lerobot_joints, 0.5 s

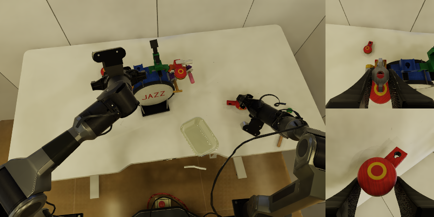R joints -21 102 -38 -68 -27 -99, 385 -354 55, 72 18 -66, 27 82 51, 51. L joints -50 98 -93 47 65 -72, 394 87 282, 74 13 -66, 17 -98 0, 24. Camera -7 -15 868, 43 -3 -90, -7 -100 -1
{"right_j1.pos": -21.1, "right_j2.pos": 101.9, "right_j3.pos": -37.8, "right_j4.pos": -67.6, "right_j5.pos": -27.3, "right_j6.pos": -99.3, "right_grip.pos": 51, "left_j1.pos": -49.9, "left_j2.pos": 98.5, "left_j3.pos": -92.9, "left_j4.pos": 47.3, "left_j5.pos": 65.2, "left_j6.pos": -71.9, "left_grip.pos": 24}

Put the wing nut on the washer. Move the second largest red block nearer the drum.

{"right_j1.pos": -21.2, "right_j2.pos": 105.6, "right_j3.pos": -37.0, "right_j4.pos": -60.4, "right_j5.pos": -29.1, "right_j6.pos": -107.7, "right_grip.pos": 10, "left_j1.pos": -46.4, "left_j2.pos": 100.9, "left_j3.pos": -93.4, "left_j4.pos": 47.8, "left_j5.pos": 60.9, "left_j6.pos": -71.2, "left_grip.pos": 0}
